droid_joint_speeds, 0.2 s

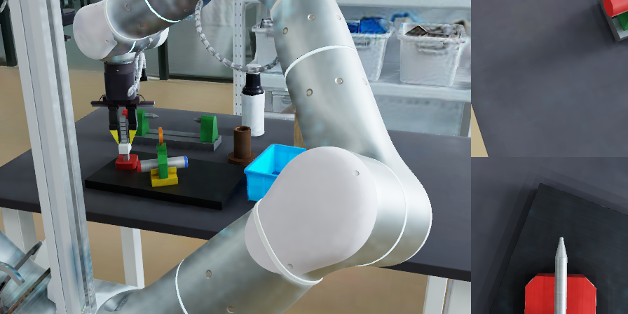R joints 50 -79 -8 74 -23 26 48, 551 210 90, 0 1 -100, 29 -96 -1, 22. L joints -12 -22 19 83 37 19 17, 638 434 220, 8 -3 -100, -35 -94 0, 27. Camera -563 -394 560, 88 27 -39, 29 -96 -1

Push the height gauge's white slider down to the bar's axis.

[-0.02, -0.03, -0.01, 0.02, -0.01, 0.06, 0.01, 0.80, 0.00, 0.00, 0.00, 0.00, 0.00, 0.00, 0.00, 0.67]
